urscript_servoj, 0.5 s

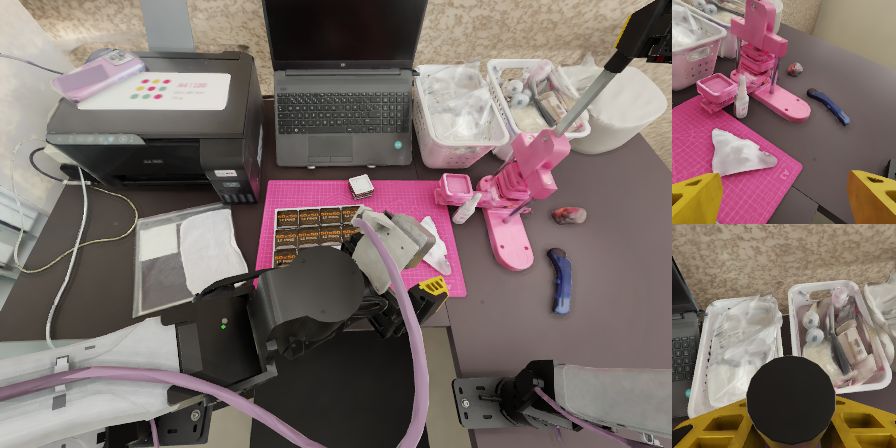R joints -19 89 99 -41 -12 -7, 435 -424 376, 86 -8 -50, -9 -100 -1, 24. L joints -70 83 50 16 -7 -15, 174 -110 234, 44 -85 -30, -83 -51 22, 65. Camera 56 0 562, 48 -3 -88, -3 -100 2
servoj([-0.3314, 1.5586, 1.7319, -0.7126, -0.2122, -0.1155]) # right
rq_move(190) # right
servoj([-1.2248, 1.4508, 0.8679, 0.2787, -0.1279, -0.2668]) # left
rq_move(80) # left

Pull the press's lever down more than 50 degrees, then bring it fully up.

servoj([-0.3117, 1.7102, 1.9451, -0.8479, -0.2003, -0.1418]) # right
rq_move(199) # right
rq_move(77) # left
